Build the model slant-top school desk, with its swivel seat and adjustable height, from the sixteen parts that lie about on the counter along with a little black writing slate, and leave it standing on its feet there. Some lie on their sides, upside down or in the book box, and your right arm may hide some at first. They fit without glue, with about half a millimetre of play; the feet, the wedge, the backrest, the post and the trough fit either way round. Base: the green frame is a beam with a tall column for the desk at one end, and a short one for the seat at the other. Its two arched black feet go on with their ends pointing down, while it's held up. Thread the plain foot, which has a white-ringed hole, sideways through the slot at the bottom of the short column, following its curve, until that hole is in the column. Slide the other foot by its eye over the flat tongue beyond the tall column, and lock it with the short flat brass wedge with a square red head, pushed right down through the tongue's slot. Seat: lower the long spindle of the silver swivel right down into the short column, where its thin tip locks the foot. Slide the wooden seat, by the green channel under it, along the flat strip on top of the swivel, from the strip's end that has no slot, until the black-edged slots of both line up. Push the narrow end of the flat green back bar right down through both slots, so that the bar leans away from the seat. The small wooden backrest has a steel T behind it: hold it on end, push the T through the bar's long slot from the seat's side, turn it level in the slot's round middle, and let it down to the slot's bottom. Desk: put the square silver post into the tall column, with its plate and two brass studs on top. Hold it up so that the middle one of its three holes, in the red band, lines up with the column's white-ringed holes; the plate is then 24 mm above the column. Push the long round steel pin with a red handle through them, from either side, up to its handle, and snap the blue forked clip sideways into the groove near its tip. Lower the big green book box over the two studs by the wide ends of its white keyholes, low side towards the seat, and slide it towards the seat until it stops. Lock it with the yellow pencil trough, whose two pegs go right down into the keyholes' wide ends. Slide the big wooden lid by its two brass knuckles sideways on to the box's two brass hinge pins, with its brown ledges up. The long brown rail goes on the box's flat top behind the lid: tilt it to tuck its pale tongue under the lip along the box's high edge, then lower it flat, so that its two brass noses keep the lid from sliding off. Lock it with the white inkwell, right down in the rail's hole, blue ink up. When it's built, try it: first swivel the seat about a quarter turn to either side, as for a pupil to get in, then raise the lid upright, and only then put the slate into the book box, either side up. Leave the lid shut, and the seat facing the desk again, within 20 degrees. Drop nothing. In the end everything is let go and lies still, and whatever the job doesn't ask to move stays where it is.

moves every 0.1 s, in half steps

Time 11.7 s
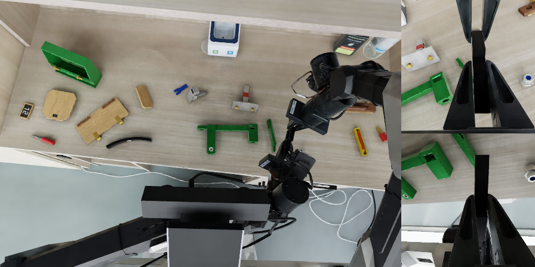C576 R558682295475596489589519459012 L555678285533535588590518459012

R500500498498500502507
hold
R504502506 L504498496
R504502506 L504498494
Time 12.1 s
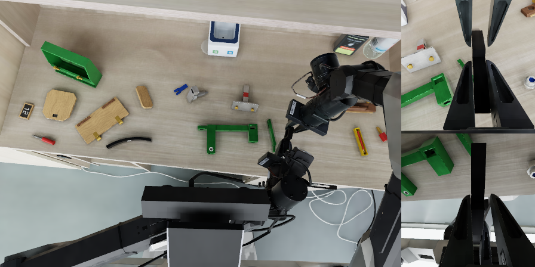C576 R558681294474596488589519459018 L555678286533535588590517460012

R502502504 L502500494
L502500494
L504498496
L502498496
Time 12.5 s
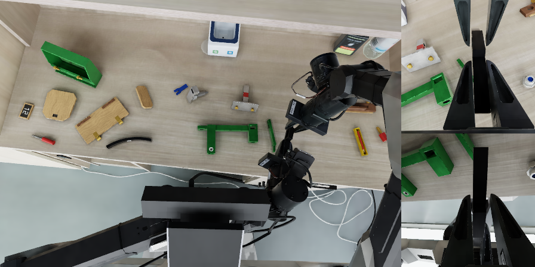C576 R558681295474596488589519459018 L555678285533535588590517459012

hold
hold
L495502488
L491506474
L486508457
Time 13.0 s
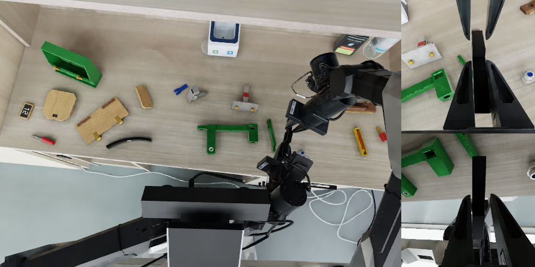C576 R558681295474596488589519459018 L554678283532535588590518460012

L481510449
R504484502 L460504472498502502490
R508468504 L440496497
R506464506510498495532 L416484533496496502490
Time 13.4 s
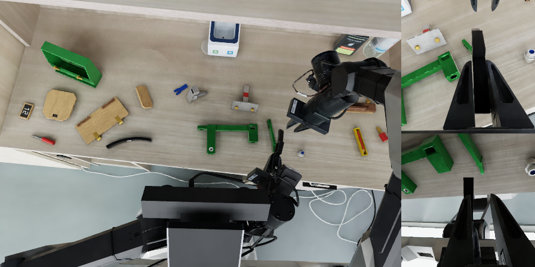C576 R558679295475596487590518460024 L546679277533536587589518458012

R502464508520498491532 L401480552494494504490
R474498493543490484519 L396480568492494506490
R445532481561482477500 L400478572492496504490
R426548460563476475500 L410478581494496504490
